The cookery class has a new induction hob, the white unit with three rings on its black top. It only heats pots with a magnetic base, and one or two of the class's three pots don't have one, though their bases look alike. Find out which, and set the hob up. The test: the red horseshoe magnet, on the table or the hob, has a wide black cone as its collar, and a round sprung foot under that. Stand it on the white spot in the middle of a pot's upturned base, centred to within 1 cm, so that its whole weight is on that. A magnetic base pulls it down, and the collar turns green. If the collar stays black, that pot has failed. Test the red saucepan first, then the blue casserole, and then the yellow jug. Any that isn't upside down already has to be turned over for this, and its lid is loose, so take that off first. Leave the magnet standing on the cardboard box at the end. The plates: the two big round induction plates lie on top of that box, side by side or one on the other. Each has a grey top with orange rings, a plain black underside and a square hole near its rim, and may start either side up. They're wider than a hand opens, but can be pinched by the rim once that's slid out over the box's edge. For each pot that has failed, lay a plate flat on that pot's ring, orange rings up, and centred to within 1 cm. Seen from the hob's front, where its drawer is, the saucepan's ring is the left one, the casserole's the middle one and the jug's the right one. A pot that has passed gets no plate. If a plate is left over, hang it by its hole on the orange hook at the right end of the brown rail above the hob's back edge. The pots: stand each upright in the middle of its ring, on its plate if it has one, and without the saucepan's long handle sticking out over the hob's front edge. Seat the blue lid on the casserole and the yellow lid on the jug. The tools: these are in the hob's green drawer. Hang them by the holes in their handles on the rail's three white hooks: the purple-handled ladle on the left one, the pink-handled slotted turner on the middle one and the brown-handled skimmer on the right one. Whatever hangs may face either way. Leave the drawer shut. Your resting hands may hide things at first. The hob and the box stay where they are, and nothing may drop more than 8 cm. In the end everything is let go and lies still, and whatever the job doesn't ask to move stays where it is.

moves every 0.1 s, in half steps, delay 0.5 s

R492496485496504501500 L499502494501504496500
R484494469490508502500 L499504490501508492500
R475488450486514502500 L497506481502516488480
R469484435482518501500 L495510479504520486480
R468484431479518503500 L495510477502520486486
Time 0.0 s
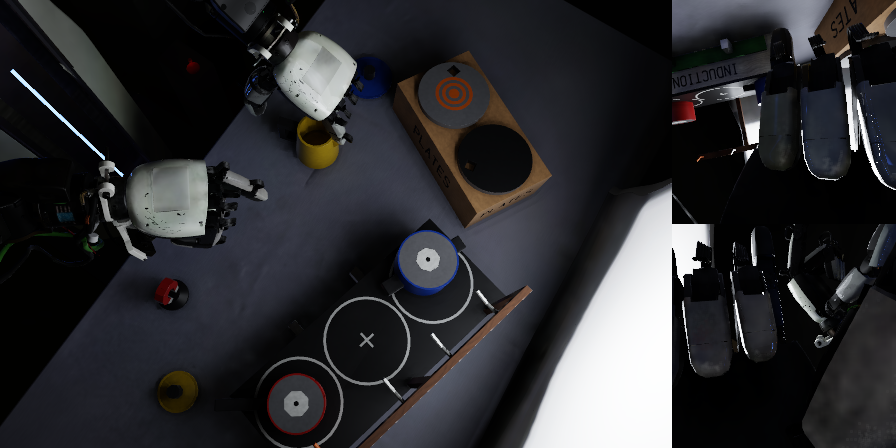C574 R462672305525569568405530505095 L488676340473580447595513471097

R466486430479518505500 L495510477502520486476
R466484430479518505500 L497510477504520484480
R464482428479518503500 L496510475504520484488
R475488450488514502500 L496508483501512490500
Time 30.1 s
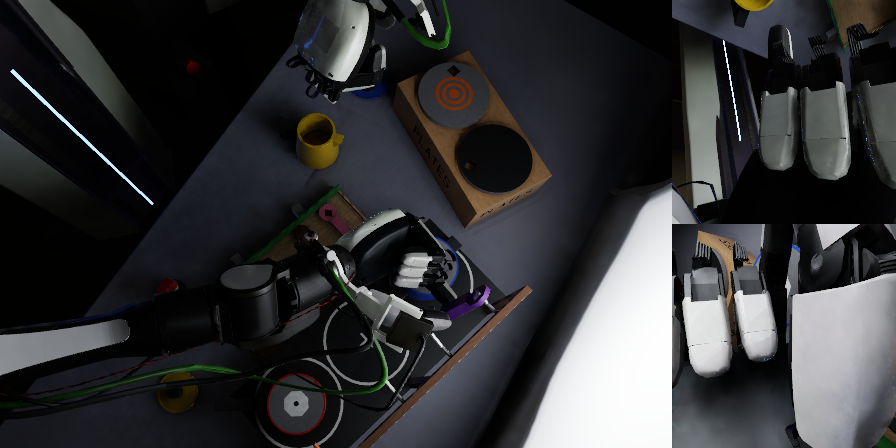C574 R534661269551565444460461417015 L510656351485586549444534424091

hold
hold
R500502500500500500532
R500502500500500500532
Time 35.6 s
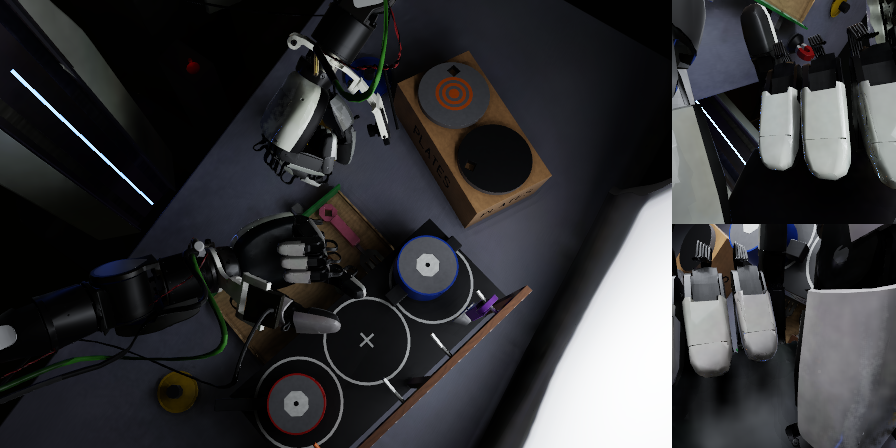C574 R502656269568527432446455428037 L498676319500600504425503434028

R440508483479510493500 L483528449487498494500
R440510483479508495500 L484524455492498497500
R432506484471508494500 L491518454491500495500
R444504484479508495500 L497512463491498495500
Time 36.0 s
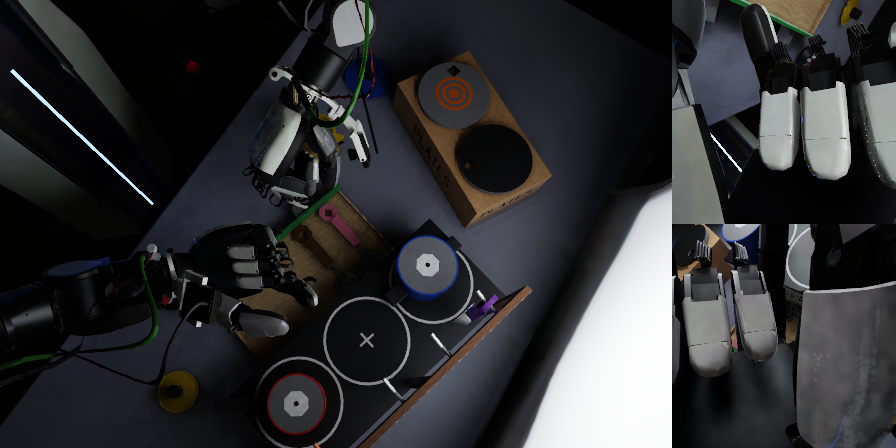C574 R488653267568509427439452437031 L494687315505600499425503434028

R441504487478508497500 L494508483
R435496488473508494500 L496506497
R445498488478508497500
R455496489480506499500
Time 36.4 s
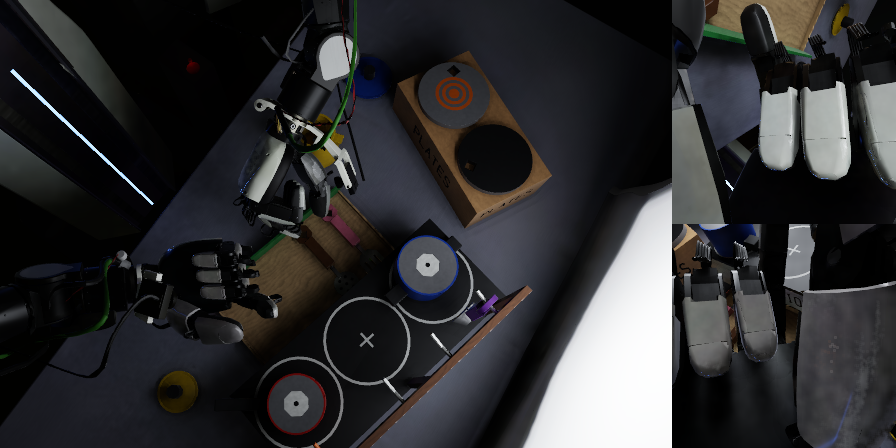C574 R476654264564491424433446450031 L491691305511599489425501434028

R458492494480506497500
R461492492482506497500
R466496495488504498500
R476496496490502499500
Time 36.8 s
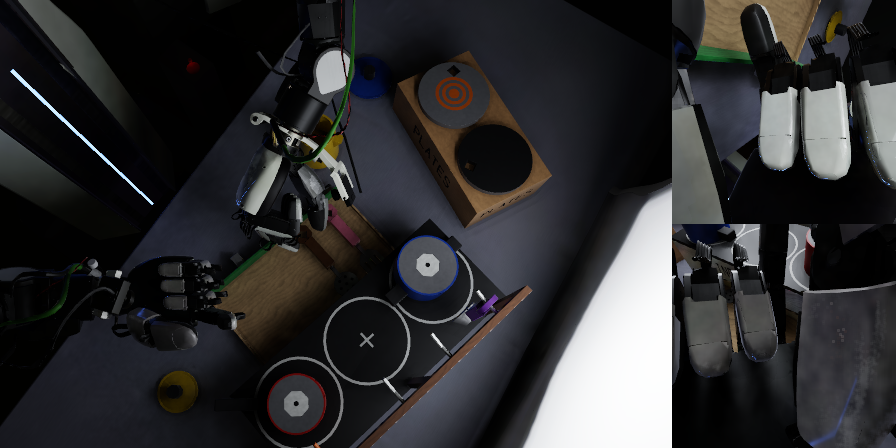C574 R466655262560477423429441462031 L490692301512598486425500434028

R482494497492502499500
R484494498492502499500
R484494498492502499500
R486494498494502499500
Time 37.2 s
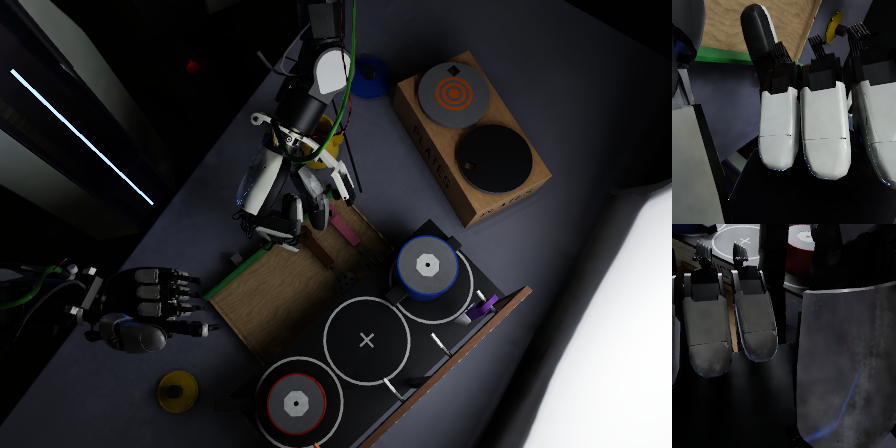C574 R457654261556465425427437474031 L490692301512598486425500433028

R486494500494502499500
R488494500494502499500
R490496499
R494496499
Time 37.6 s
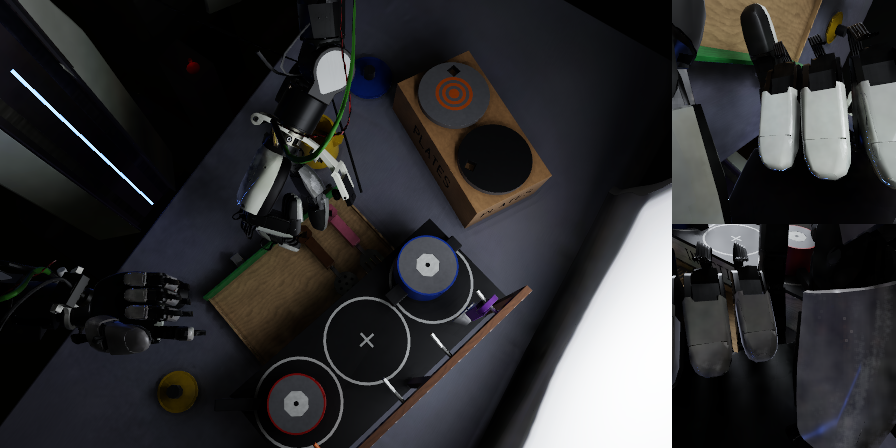C574 R454654260555461426426436479031 L491692301512598486425500433028

hold
hold
hold
hold
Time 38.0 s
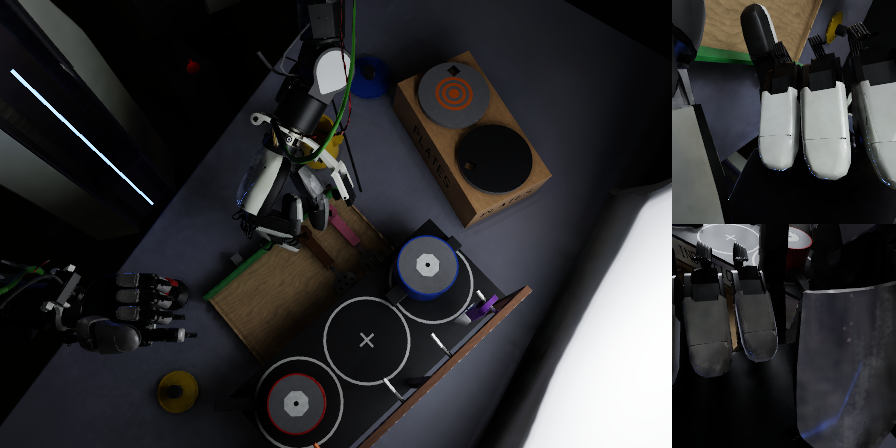C574 R451653260554458427425436482031 L490692301512598486425500433028

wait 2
L503510496
L507522491
L510536487
L512544486
L510538489
L505528491
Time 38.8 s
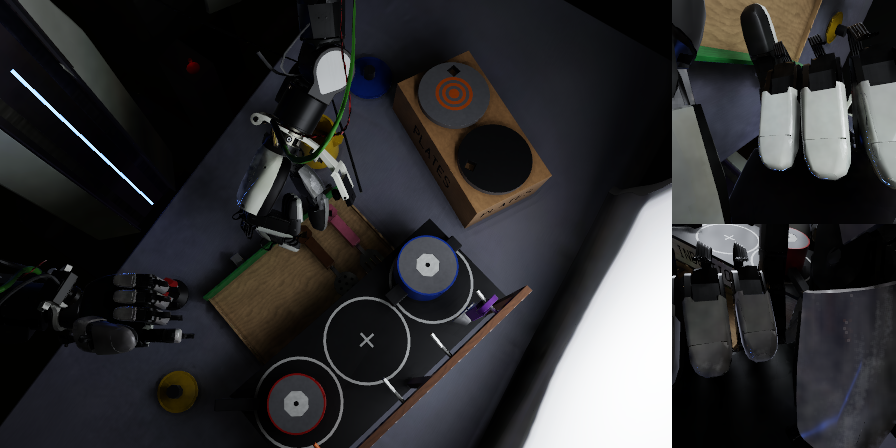C574 R451653260554457427425436482031 L491693301512598486425500433028

L503512494500502502474
L500504498502502502474
L494502497500502502486
L494500497500500502490
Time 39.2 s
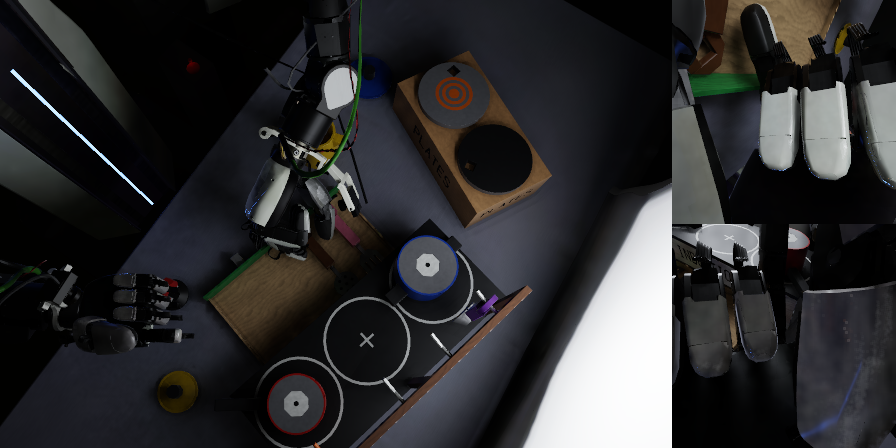C574 R451653260554457427425436482031 L493699299513598486426501433028

L494502499500500502490
L494502501500500500490
L496492499509500507490
L498482498518500517490
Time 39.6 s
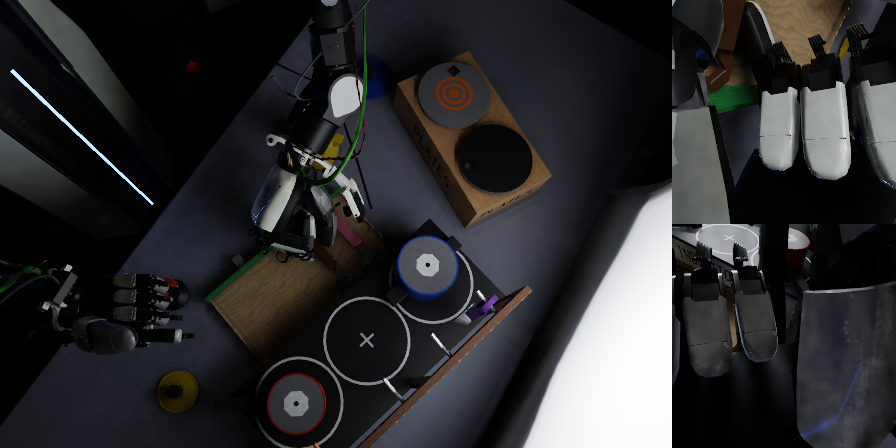C574 R451653260554457427425436482031 L494701298513598486426500433014

L503470494521504519490
L507466493523504520490
L502466500518504513490
L495468505511504508490
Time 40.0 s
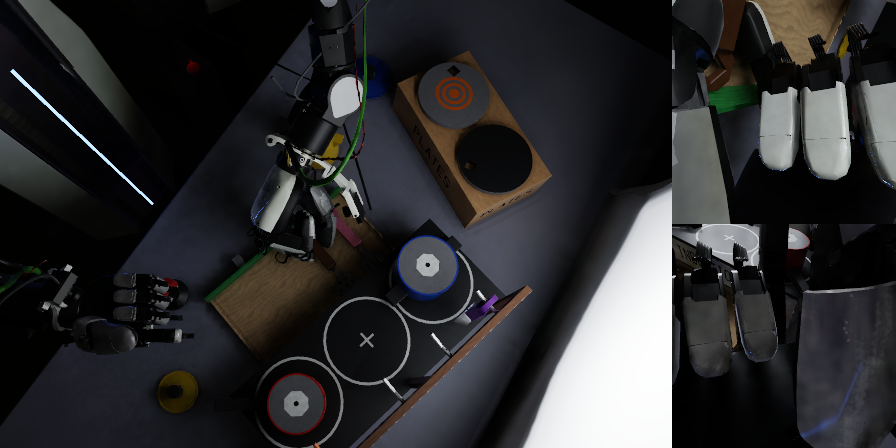C574 R451653260554457427425436482031 L494701298511599487426500433014

L490454511505504505490
L490440513
L495456507
L498480502
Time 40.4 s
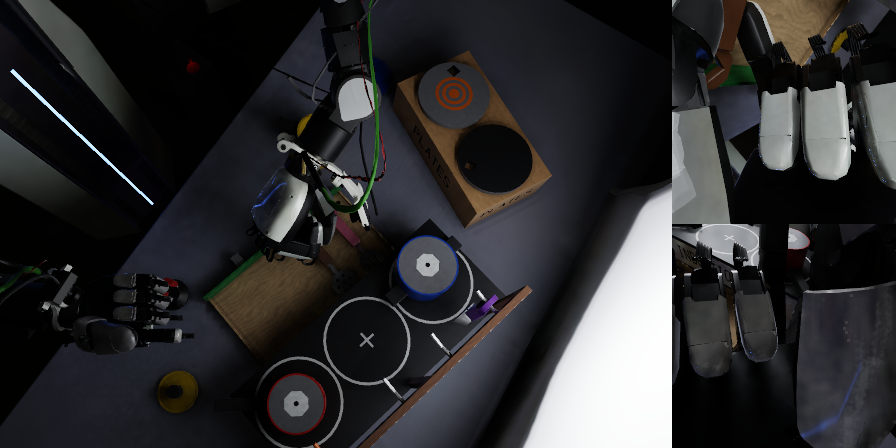C574 R451653260554457427425436482031 L493697298495600505427499432014

L500496500
L498498500
hold
L491482495501504504490
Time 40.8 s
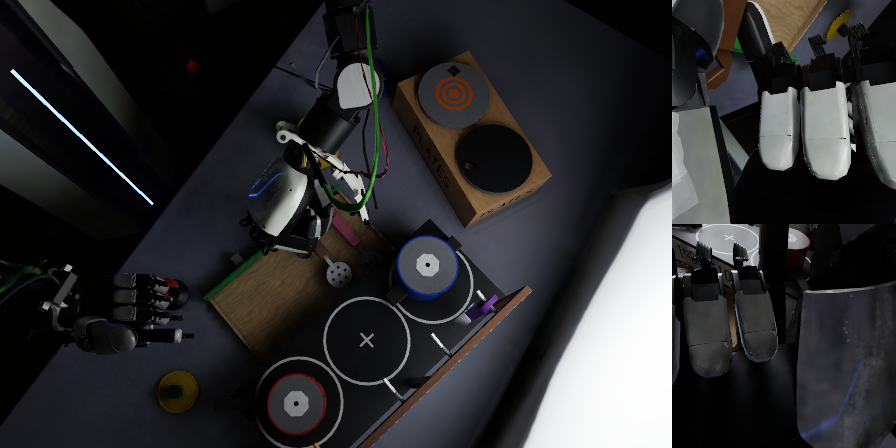C574 R451653260554457427425436482031 L492689300491599509426500433014

L483466489503506508490
L475446478502510512490
L470436473502512516490
L470432471502514516490
R504500503 L470432471504514517490
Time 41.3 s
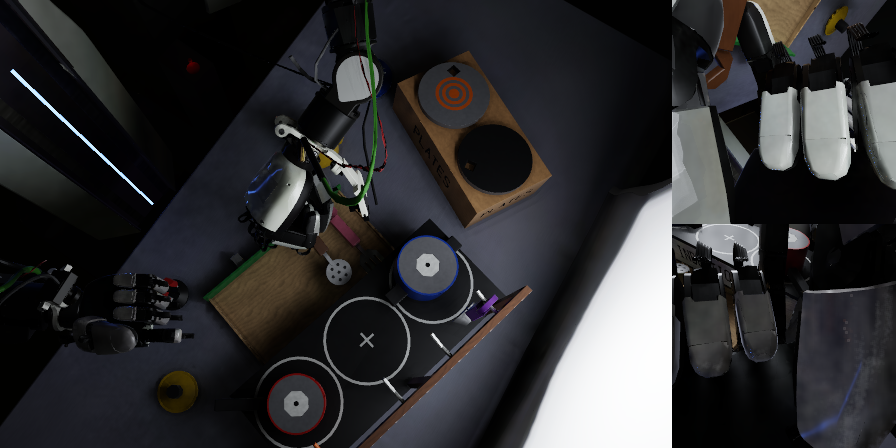C574 R451653260554457427425436482031 L491688301491599510425500433014

R505500507502498498500 L470434471504514517490
R505498509505498497500 L468432471501514518490
R505500509 L477452478500510512490
R510498516509498495500 L477452478502510512490
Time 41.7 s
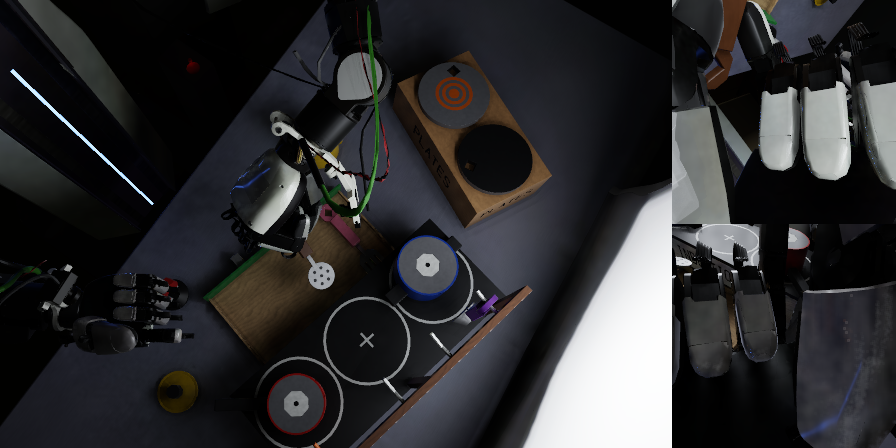C574 R451653260554457427425436482031 L486678298481597514422494437014

R515496524515498492500 L471442478506512515490
R516494531518496490500 L468430471503514519490
R512496526513498492500 L475448478500510514490
R516494531516496490500 L477452480500508512490
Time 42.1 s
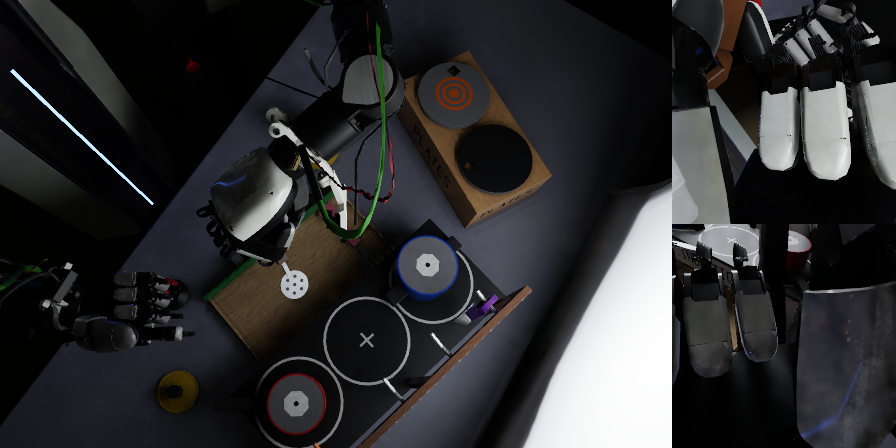C574 R451652261554457428425436482031 L481667293472594519419487443014

R519492537520496489500 L473444480504510515490
R520492539520494489500 L472436474504512517490
R515496533516496490500 L475450478502510514490
R517494533516496490500 L480462483501508510490
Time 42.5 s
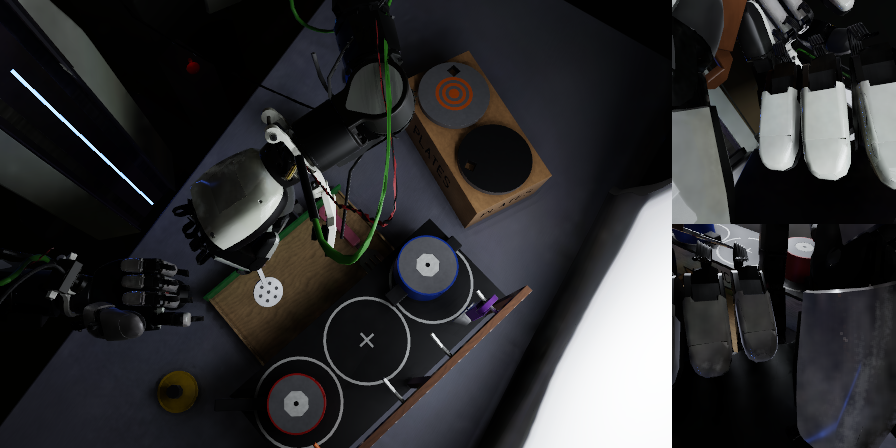C574 R453652264553459426423441477031 L475657290463590525417480448014

R519494535518496490500 L484466487501506508490
R517494533516494490500 L488466488501504508490
R514496528513496492500 L487472490501504508490
R511498520509498495500 L491482493501504504490
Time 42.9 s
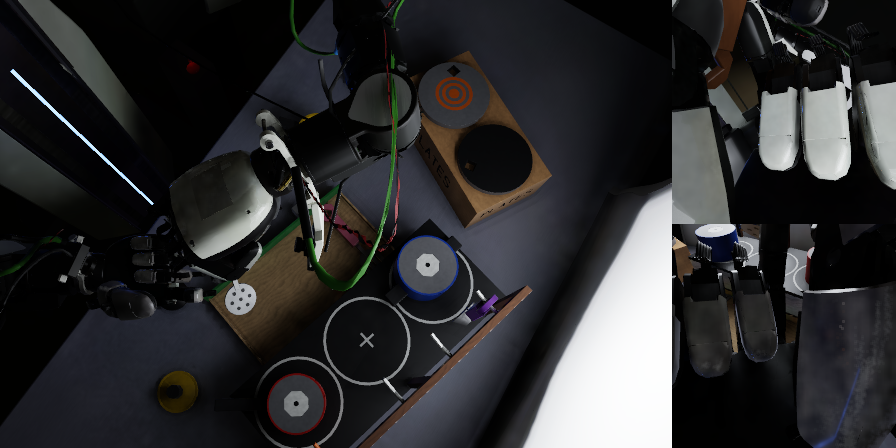C574 R456650270553464423419450469031 L469646285455584530416472453014

R510498516509498495500 L497490495
R508498513507498495500 L498494498
R508496513507498497500 L500496500
R508496513507498497500 L500496500
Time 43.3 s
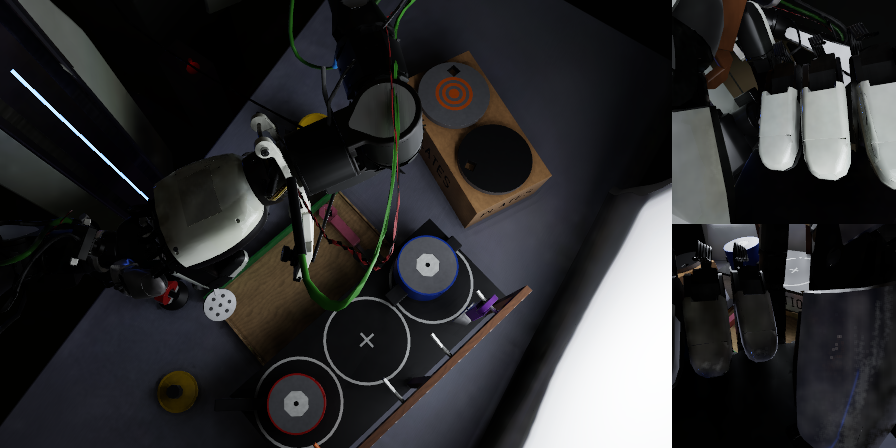C574 R459648276553468422418458462031 L467640283451581533417468455014

R506496513507498497500 L500496502
R506498513507498497500 L500496502
R507500509
R503500505
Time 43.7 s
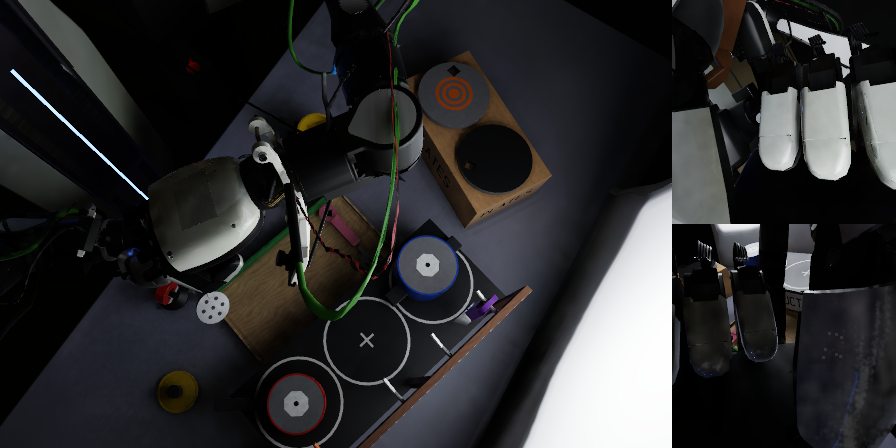C574 R461648279553470421417462459031 L466639282450580534417467456014

hold
hold
hold
hold
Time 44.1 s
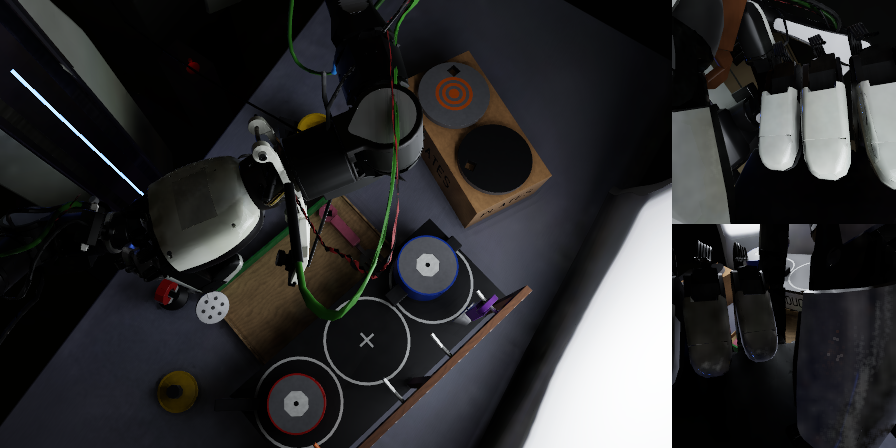C574 R462647281553471420417465457031 L466639282450580534417467456014

R509498493498502500500
R516494484494502501500
R519488481494502501500
R515488480
R513488482496502501500
R510492485
R508492487
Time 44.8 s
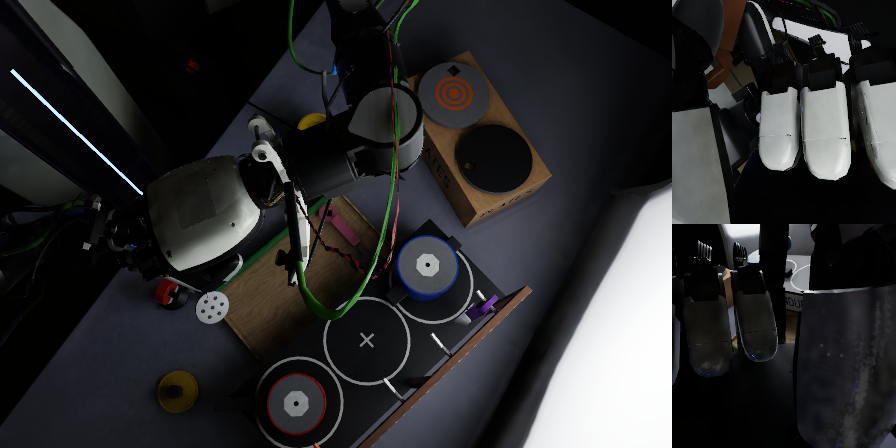C574 R462647281553472420417466457031 L466638282450580534417467456014

R510490487
R510488485
R508492489498502500471
R503496492498502500471
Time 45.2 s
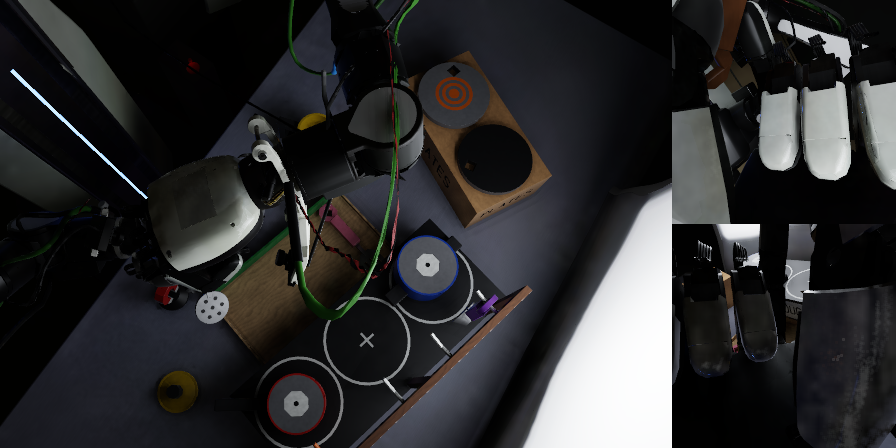C574 R465645279553470421417464458031 L466638282450580534416467456014

R500500498498500500484
R500500500498500500489
R500500500500500500489
R500500500500500500489
